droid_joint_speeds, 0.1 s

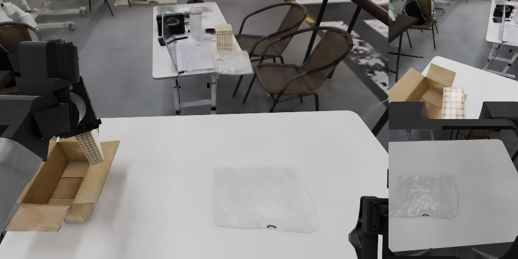R joints 0 71 71 -42 1 -1, 332 -257 228, 74 -2 -67, -1 -100 2, 58. L joints -2 114 129 -49 -25 -16, 519 289 314, 77 38 -51, 45 -89 1, 21. Camera 157 23 655, 72 6 -70, 5 -100 -3

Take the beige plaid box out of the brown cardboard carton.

[0.00, 0.00, 0.00, 0.00, 0.00, 0.00, 0.22, -0.15, 0.03, -0.42, 0.23, -0.13, -0.10, 0.76]
